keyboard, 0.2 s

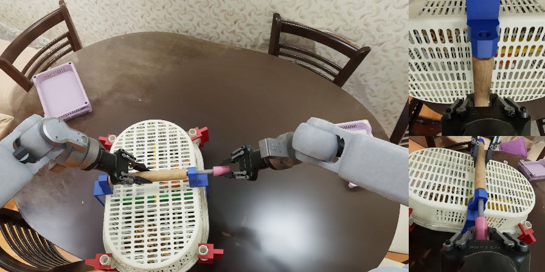R 46 801 386, -66 74 14, -9 -26 96, 24. L -153 804 366, 63 77 6, -9 0 100, 28. Camera 1026, 0 85 53, 100 0 0

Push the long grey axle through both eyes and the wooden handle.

R> d1 w1 x24 L> x28
